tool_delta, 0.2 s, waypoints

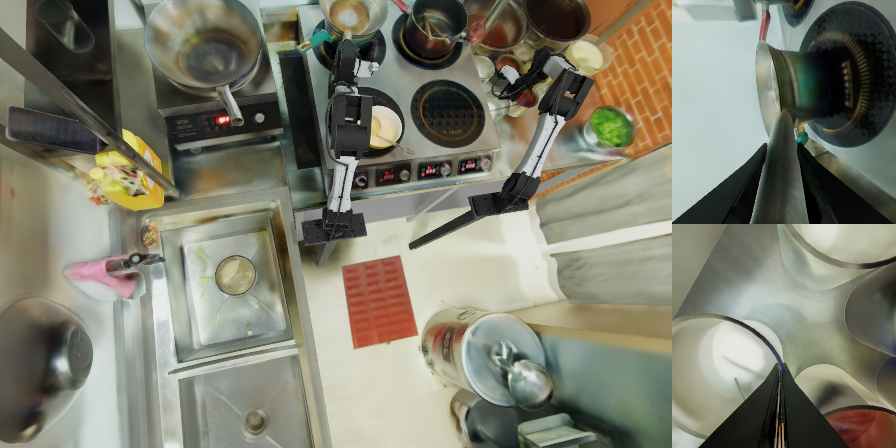R 814 1121 843, -21 97 14, 65 3 76, 3. L 125 891 821, 11 28 95, -13 95 -27, 31. Camera 1382, 10 97 23, 100 -10 0

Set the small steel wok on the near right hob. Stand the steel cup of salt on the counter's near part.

R500499505500500499497 L497466486500500499469
